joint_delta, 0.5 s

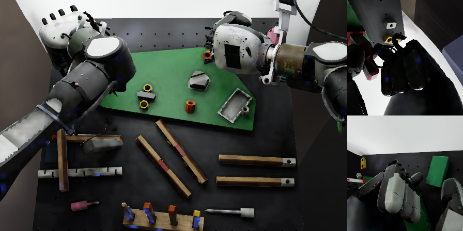R joints -30 -92 123 -80 52 -57, 647 -154 44, 35 -4 -94, -13 -99 -1, 36, tips 40 102 67, 43 40 73, 23 74 2, 36 73 -13, 47 71 -29. L joints 13 -96 104 61 72 -27, 590 142 70, 26 -28 -92, 65 76 -5, 15, tips 35 -92 74, 32 -48 77, 25 -73 17, 41 -70 5, 56 -67 -8. Camera 153 -24 854, 38 1 -93, -4 -100 -3

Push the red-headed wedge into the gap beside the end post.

R500500500500500500506t500500500i500501500 L514489497525513482485t500500500i500500500
